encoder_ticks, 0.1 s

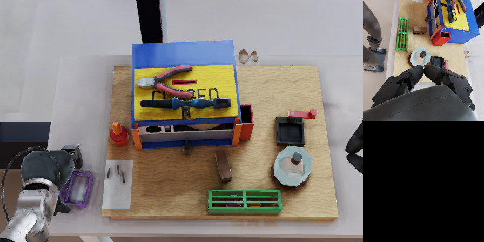R joints -1 -77 6 -5 22 5 3, 304 -245 189, 23 63 -74, 95 2 31, 0, tips -10 74 122, -9 82 120, -47 34 57. L joints -15 59 -37 4 21 22 -1, 292 232 23, -3 -35 -94, 99 -11 1, 72, tips 32 35 121, 34 118 127, 51 33 44. Camera 3 2 892, 45 3 -89, 4 -100 -1
2032,1170,2113,1992,2302,2108,2087,0,-10,74,122,-9,82,120,-47,34,57,1879,2718,1625,2089,2283,2293,2041,72,32,35,121,34,118,127,51,33,44

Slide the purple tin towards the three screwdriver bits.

2032,1170,2113,1992,2302,2108,2087,0,-9,75,122,-9,82,120,-47,34,57,1872,2696,1613,2120,2293,2278,2055,79,32,36,121,34,118,127,51,33,44
